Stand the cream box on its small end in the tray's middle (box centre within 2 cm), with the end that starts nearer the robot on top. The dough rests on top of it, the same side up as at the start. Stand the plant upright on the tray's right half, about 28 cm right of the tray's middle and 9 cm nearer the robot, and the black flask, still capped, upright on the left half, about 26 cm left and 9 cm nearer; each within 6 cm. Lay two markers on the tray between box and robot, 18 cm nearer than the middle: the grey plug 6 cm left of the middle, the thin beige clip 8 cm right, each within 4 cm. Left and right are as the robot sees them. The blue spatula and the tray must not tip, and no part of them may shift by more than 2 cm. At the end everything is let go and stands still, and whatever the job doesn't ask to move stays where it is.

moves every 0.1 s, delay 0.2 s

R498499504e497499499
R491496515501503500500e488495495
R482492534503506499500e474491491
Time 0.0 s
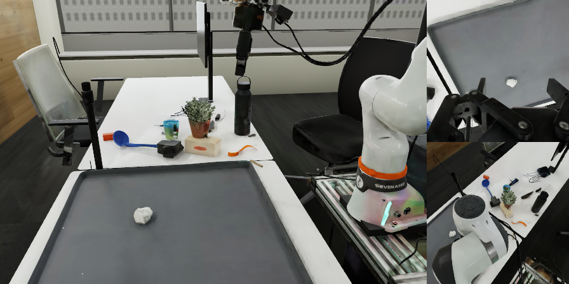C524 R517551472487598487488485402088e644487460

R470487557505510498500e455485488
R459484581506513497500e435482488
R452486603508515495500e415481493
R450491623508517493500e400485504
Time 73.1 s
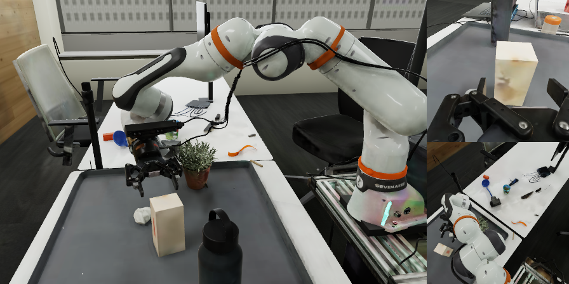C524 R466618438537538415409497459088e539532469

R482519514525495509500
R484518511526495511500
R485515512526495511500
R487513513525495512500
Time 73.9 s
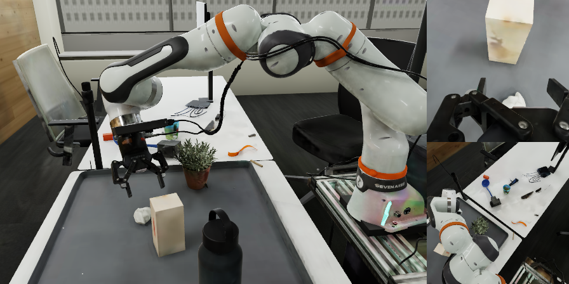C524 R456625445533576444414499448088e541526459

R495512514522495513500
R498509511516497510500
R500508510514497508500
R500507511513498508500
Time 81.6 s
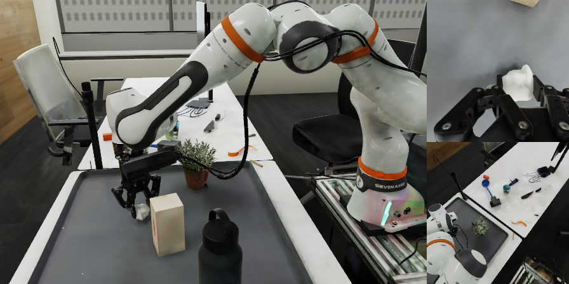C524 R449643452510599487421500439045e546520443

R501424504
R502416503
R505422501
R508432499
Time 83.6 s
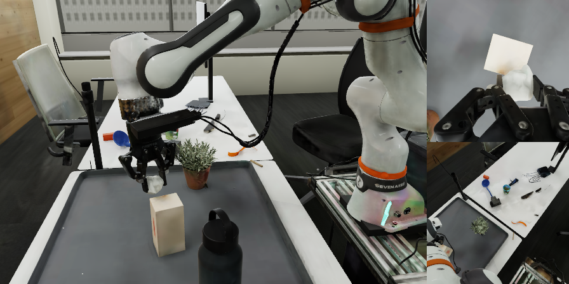C524 R466608427513598487421502439045e569497441

R520498487
R516500491
R513501494
R511503496
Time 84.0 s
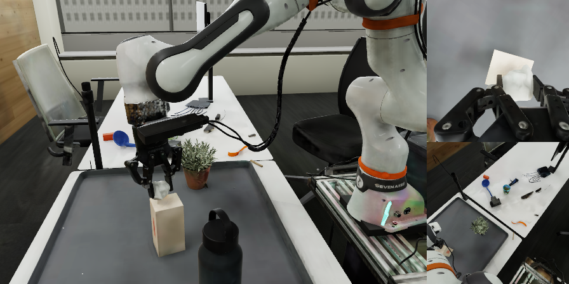C524 R470609423512598487421502439045e571495441

R510504497
R509504496
R509504496
R508502495
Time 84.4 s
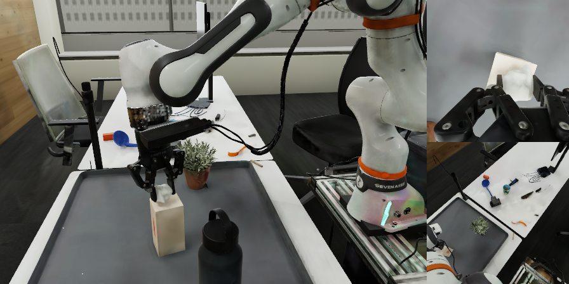C524 R471612423512598487421502439045e571495441

R507500496
R506499496
R506499496
R506499496
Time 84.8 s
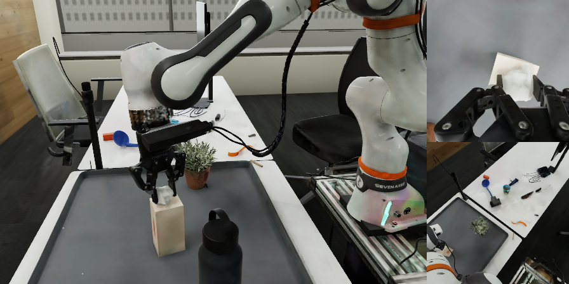C524 R471612423512598487421502439045e571495441

R506499496
R506499496
R506499496
R506499497
R505499498
R503499500
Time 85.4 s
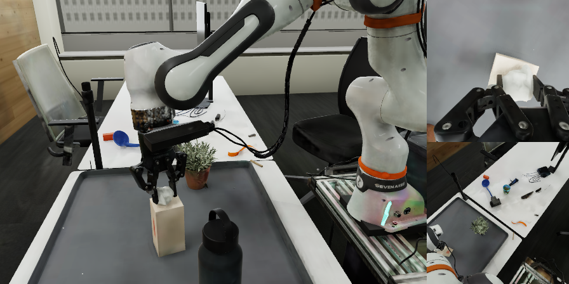C524 R472612422510599486420500440045e572494441

hold
hold
R499499501
R498499501
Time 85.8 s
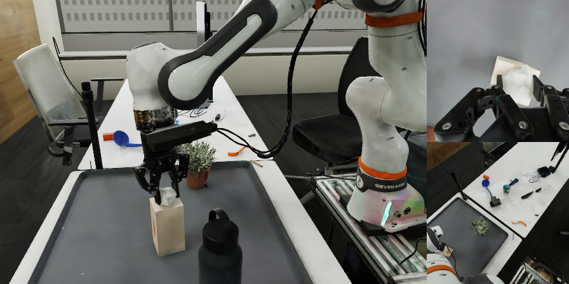C524 R473612422511598486420500440045e573494442

R498499501
R498499501
R498499501
R498499501
R498499501
R498499501
R499499501
R499499500
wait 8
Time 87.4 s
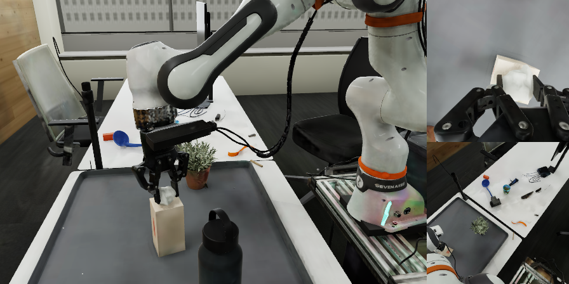C524 R473612422511598486420500440045e573494442

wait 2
R499501500500500500540
R499501500500500500540
R499501500500500500540
R499501500500500500536
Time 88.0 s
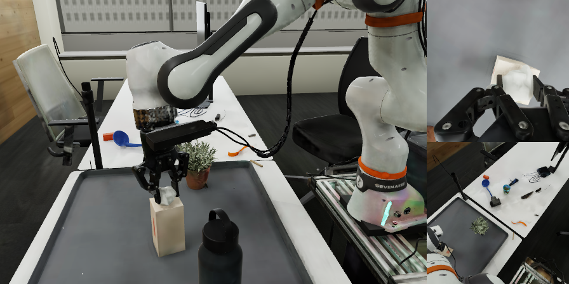C524 R473612422511598486420500440049e573494442

R500501500500500500527
R500501500501500500518
R500501500501500500510
hold
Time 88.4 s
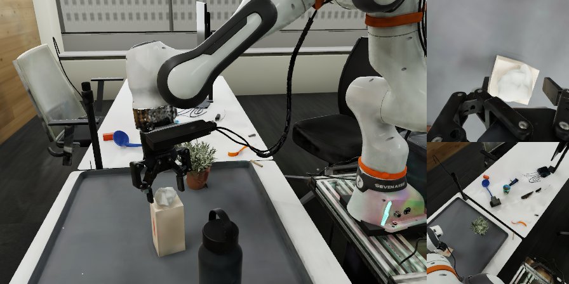C524 R473612422511598486420500440083e573494442

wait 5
R499500502
R499500502
R497483504
R496466506
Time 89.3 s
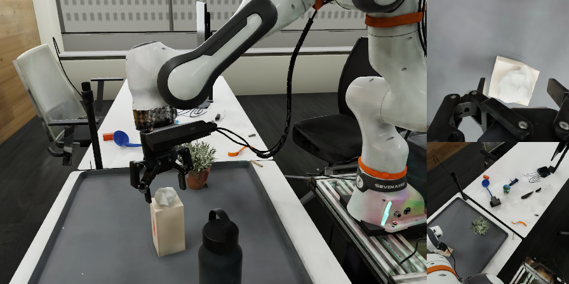C524 R473612421511599487420501440089e573494442

R496454506499500500460
R497447506499500500460
R501459504498500500460
R504474502499500500460
